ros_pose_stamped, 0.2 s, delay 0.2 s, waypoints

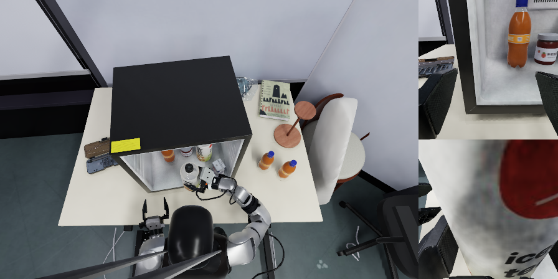R 267 40 183, 28 94 -18, 96 -28 -2, 66. L 181 181 127, 98 14 11, 14 -99 -8, 71. Camera 6 -40 1031, 45 0 -89, 0 -100 0
right_pose: {position: {x: 0.2666, y: 0.0396, z: 0.1835}, orientation: {x: -0.619, y: -0.455, z: -0.508, w: 0.389}}
right_gripper: {position: 0.0661}
left_pose: {position: {x: 0.1806, y: 0.1813, z: 0.1271}, orientation: {x: -0.666, y: -0.020, z: -0.741, w: 0.080}}
left_gripper: {position: 0.0707}

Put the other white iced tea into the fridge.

right_pose: {position: {x: 0.2990, y: 0.1408, z: 0.1716}, orientation: {x: -0.631, y: -0.456, z: -0.505, w: 0.373}}
right_gripper: {position: 0.0247}
left_pose: {position: {x: 0.1806, y: 0.1809, z: 0.1279}, orientation: {x: -0.667, y: -0.023, z: -0.741, w: 0.075}}
left_gripper: {position: 0.0715}
